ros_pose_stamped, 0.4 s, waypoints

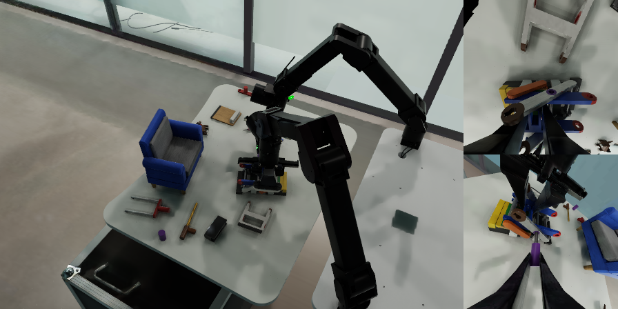R 401 -57 54, -10 87 -49, 82 35 45, 15. L 338 34 49, 0 2 -100, 92 38 1, 20. Camera 58 757 1024, 32 -58 -75, -88 -48 0
right_pose: {position: {x: 0.4006, y: -0.0567, z: 0.0536}, orientation: {x: -0.381, y: -0.774, z: -0.426, w: 0.271}}
right_gripper: {position: 0.0148}
left_pose: {position: {x: 0.3385, y: 0.0342, z: 0.0495}, orientation: {x: -0.556, y: -0.831, z: -0.008, w: 0.006}}
left_gripper: {position: 0.0199}

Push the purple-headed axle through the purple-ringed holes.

right_pose: {position: {x: 0.3962, y: -0.0480, z: 0.0538}, orientation: {x: -0.379, y: -0.774, z: -0.427, w: 0.274}}
right_gripper: {position: 0.0000}
left_pose: {position: {x: 0.3377, y: 0.0317, z: 0.0502}, orientation: {x: -0.560, y: -0.828, z: -0.002, w: 0.002}}
left_gripper: {position: 0.0000}
